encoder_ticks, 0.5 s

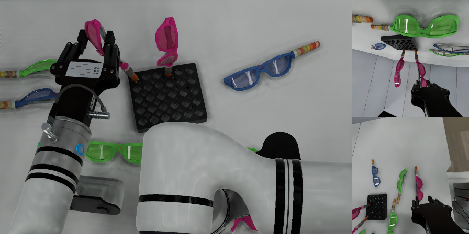R joints 70 129 -132 -61 37 95 168, 281 -24 62, 15 -21 -97, -99 -1 -16, 40. L joints -24 -128 -74 -31 -18 -38 -11, 532 114 139, 95 -30 -11, 28 95 -15, 32. Camera 105 61 788, 42 -6 -91, -13 -99 0
2847,3515,543,1353,2471,3124,3964,40,1777,592,1209,1696,1848,1613,1923,32

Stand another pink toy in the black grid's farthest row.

2882,3485,489,1353,2543,3093,3998,40,1799,575,1222,1609,1772,1705,2102,21
